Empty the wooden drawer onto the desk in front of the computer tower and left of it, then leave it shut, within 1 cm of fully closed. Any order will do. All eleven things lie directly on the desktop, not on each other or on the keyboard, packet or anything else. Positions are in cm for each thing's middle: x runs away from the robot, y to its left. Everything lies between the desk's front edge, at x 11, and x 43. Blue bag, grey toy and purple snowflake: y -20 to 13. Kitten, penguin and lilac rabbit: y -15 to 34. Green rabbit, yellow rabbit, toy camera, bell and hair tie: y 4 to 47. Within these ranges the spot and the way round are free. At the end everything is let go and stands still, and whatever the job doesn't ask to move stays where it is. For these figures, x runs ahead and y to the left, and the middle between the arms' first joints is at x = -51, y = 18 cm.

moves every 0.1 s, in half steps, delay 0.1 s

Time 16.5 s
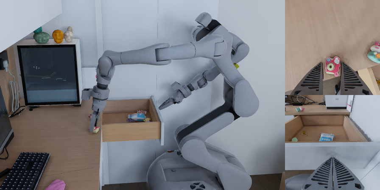C520 R533710748418557493492500600000e667605744 L435690631477597504517500599057e524571612

L498504500
L498504500
hold
hold
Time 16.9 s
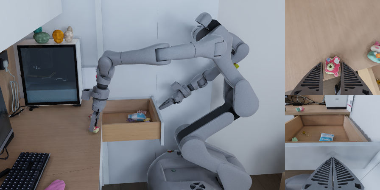C520 R533710748418557493492500600000e667605744 L435691631477597504517500599057e524570611

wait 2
L513470511500502500500
L524440520500504500500
L547434557500526498488
L566444587498544496488
L578470612498560496494
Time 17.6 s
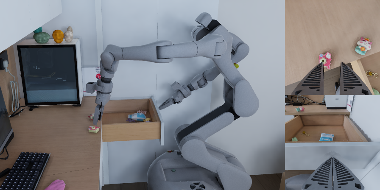C520 R533710748418557493492500600000e667605744 L442682640479597506528500596048e526567607

L577492616498568498500
L579518618498572498500e496482520
L577534618500572498500e491484533
L565546619504572500500
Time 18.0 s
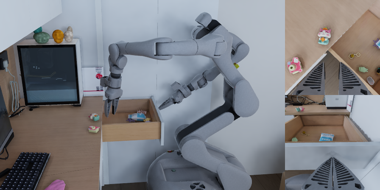C520 R533710748418557493492500600000e667605744 L460685665487598515574500567045e526564609

L561560616506570503500
L553582594506556503500
L545596575504544502500
L530584545502522500500
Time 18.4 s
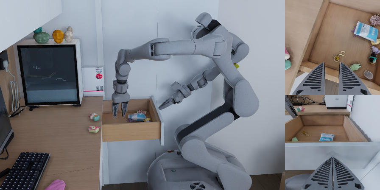C520 R533710748418557493492500600000e667605744 L469700683491597521595501532045e523568615

L518566526502506498500
L503538506
L502514502e500518496
Le501510494
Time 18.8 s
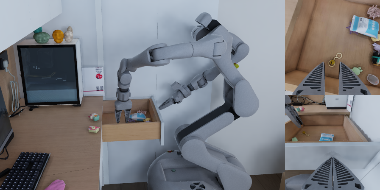C520 R533710748418557493492500600000e667605744 L471709687492597523596501529045e522574619

L505502494
L505502494
L500500496
hold
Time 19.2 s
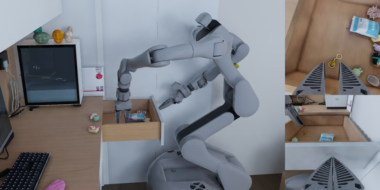C520 R533710748418557493492500600000e667605744 L471709687493597523596500529045e522575618

hold
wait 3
L500528498
L502554498
L504562502
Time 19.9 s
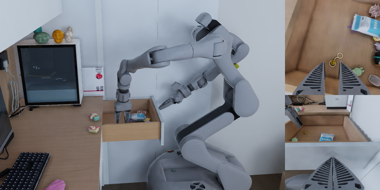C520 R533710748418557493492500600000e667605744 L471714685493597522596500530045e521578619

L504556504
L504540504
L503528506
L501514506502504500460
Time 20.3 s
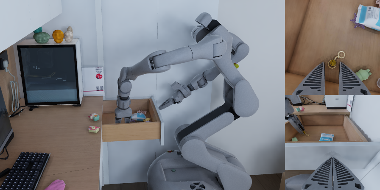C520 R533710748418557493492500600000e667605744 L471722685493597522596500530045e521583621

L502506504502504500460
L500500504500502500475
L498500502500500502483
L500500502500500502483e500508496
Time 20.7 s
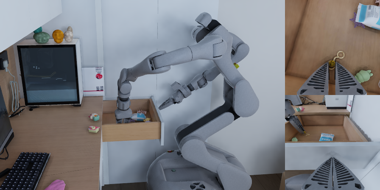C520 R533710748418557493492500600000e667605744 L471723686493597523596500528018e521584621

L502500502500500500483
L502490498
L500474498
L498442500
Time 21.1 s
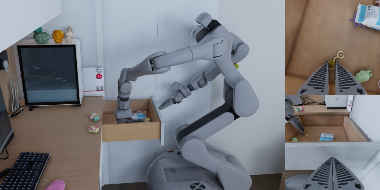C520 R533710748418557493492500600000e667605744 L472721686493597523596500528018e521582620

L496420502
L492410501
L494414499
L494446499e506480480
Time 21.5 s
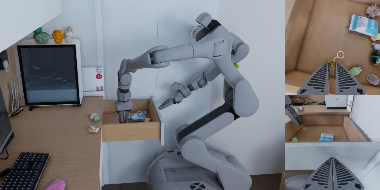C520 R533710748418557493492500600000e667605744 L472708686494597523596500528018e522576617

L494478499e503500488
L500500496
hold
hold
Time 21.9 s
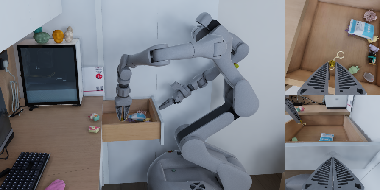C520 R533710748418557493492500600000e667605744 L471703686493597523596500528018e522573615

hold
hold
hold
hold
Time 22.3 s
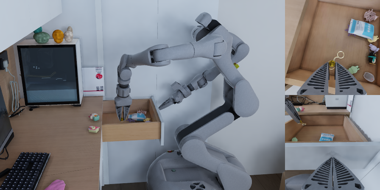C520 R533710748418557493492500600000e667605744 L471703686493597523596500528018e523572615

L481476488
L462452474
L427432447498478500490
L406424429496458500490
L408430411494444497490
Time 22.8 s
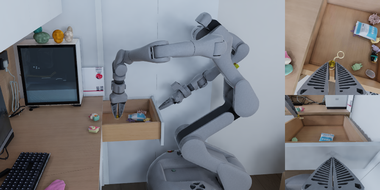C520 R533710748418557493492500600000e667605744 L460692676491598520591499542018e523568615

L413436405494436497490
L426446394496430498490
L438452388496428498490
L460468376496428498490
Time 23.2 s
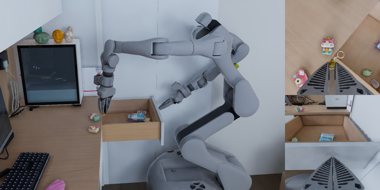C520 R533710748418557493492500600000e667605744 L445680658485598513566500575018e523565616

L470476373498428500490
L482488358500428504490
L491498344501426506490
L503528348501432506490e540524401
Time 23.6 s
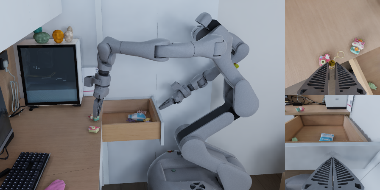C520 R533710748418557493492500600000e667605744 L439675633479598503521501598018e526567608

L513550349502436504490e545526406
L510558398502462504490
L507564452502486502490
L506554482
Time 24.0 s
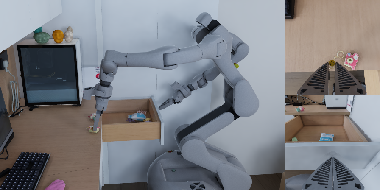C520 R533710748418557493492500600000e667605744 L441686612476597498492501600018e531573596

L503534494
L500518498500498500523
L498510498500498502523
L496504500500498502520
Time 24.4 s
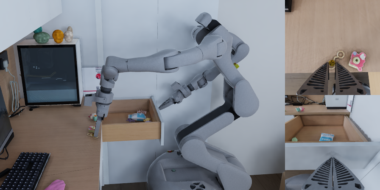C520 R533710748418557493492500600000e667605744 L441691612476597498492500600027e532575595

Le497490506
Le495488508
L489490505
L491492507
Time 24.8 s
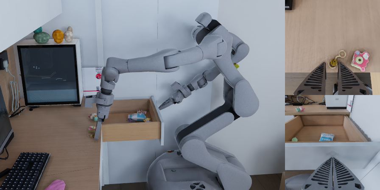C520 R533710748418557493492500600000e667605744 L441691611476597497491501600038e532575595

hold
hold
hold
hold
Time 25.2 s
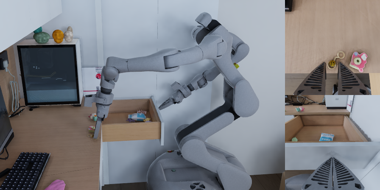C520 R533710748418557493492500600000e667605744 L441691611476597497491501600038e532574595

hold
hold
L515472513
L528442525
L547430555494526497516
